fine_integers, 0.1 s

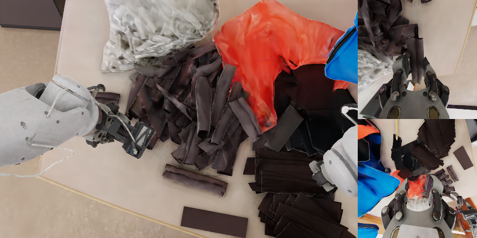R 381 -269 253, 10 -14 -99, -59 79 -17, 48. L 447 174 107, 8 -25 -97, -89 41 -18, 31. Camera 233 10 1123, 24 2 -97, 9 -100 0
38080,-26913,25328,-9701,29271,-2543,4766,44662,17433,10670,16250,-25855,3960,3058

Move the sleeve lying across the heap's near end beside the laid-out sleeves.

38076,-26903,25318,-9704,29274,-2541,4816,43355,21789,8471,19453,-23872,4512,0
